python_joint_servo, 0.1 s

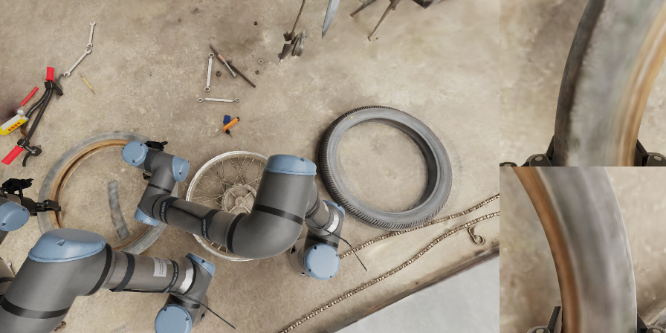R joints -38 -120 -87 -63 89 55, 517 178 85, 2 -1 -100, -5 -100 1, 61. L joints -42 -121 -84 -65 91 51, 543 672 85, -2 -1 -100, -6 -100 1, 65. Camera 163 -61 1051, 27 -10 -96, -35 -94 0
right.servo_j([-0.664, -2.096, -1.520, -1.093, 1.560, 0.956])
right.gripper.move(0.061)
left.servo_j([-0.731, -2.118, -1.474, -1.141, 1.584, 0.897])
left.gripper.move(0.065)

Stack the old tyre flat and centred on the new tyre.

right.servo_j([-0.665, -2.091, -1.520, -1.095, 1.557, 0.954])
right.gripper.move(0.021)
left.servo_j([-0.732, -2.110, -1.476, -1.140, 1.583, 0.895])
left.gripper.move(0.026)
